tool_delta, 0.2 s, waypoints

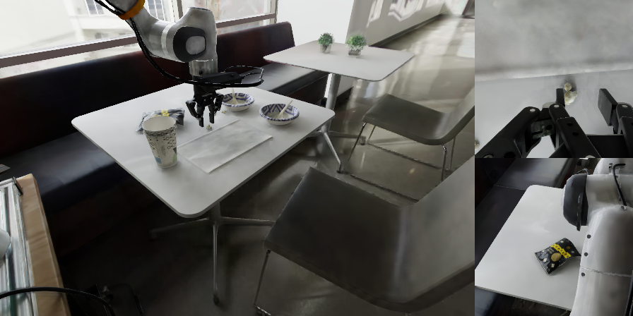R -113 409 807, -2 100 -2, -77 -3 -64, 41. Camera 442, -1 57 82, 100 1 0

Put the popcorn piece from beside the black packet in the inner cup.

R498491512503499500499
